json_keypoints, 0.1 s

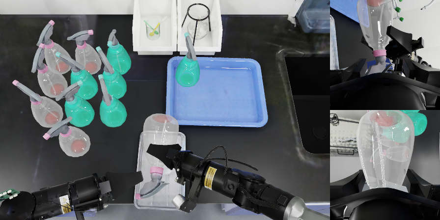R 194 15 229, 44 84 -32, -2 -35 -94, 65. L 131 70 256, 33 -91 -26, -13 -31 94, 64. Camera 5 5 860, 44 -1 -90, 0 -100 1
{"right": {"points": [141.2, -86.3, 267.5, 194.4, 29.4, 269.2, 192.6, -0.1, 189.0]}, "left": {"points": [91.4, 179.6, 287.0, 125.2, 57.3, 296.0, 136.3, 83.5, 216.8]}}

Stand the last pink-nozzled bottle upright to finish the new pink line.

{"right": {"points": [141.1, -86.3, 267.3, 193.9, 22.4, 250.1, 193.0, 6.9, 208.0]}, "left": {"points": [93.7, 171.9, 285.5, 128.2, 49.7, 292.3, 138.7, 77.2, 213.5]}}
